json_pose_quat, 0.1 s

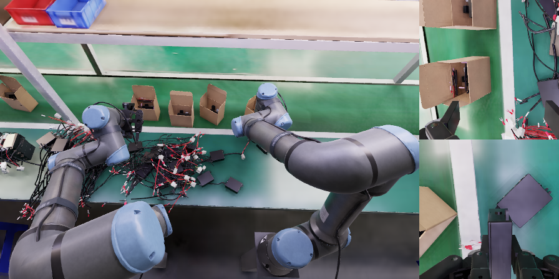R 553 -273 96, 7 -11 -99, -99 8 -8, 24. L 488 314 237, 57 -5 -82, -82 6 -57, 88. Camera -91 -30 1015, 54 1 -84, 3 -100 1
{"right": {"position": [0.553, -0.273, 0.096], "rotation": [0.011, 0.675, -0.735, 0.063], "gripper": 0.024}, "left": {"position": [0.488, 0.314, 0.237], "rotation": [0.203, -0.647, 0.700, -0.222], "gripper": 0.088}}

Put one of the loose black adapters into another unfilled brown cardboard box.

{"right": {"position": [0.576, -0.262, 0.112], "rotation": [0.003, 0.594, -0.796, 0.119], "gripper": 0.000}, "left": {"position": [0.488, 0.314, 0.238], "rotation": [0.204, -0.647, 0.700, -0.223]}}
